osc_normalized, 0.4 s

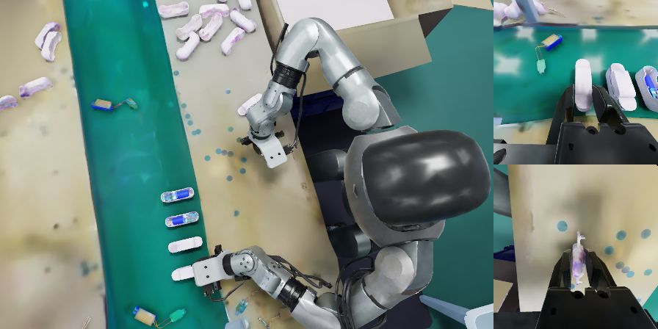R 186 -170 25, -6 19 -98, 96 28 0, 17. L 403 113 37, 82 6 -56, 7 -100 0, 25. Camera 266 48 864, -3 -21 -98, -99 16 0

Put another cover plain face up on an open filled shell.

[0.006, 0.002, 0.088, 0.000, 0.000, 0.000, 1.00, 0.000, 0.002, -0.001, 0.000, 0.000, 0.000, 1.00]
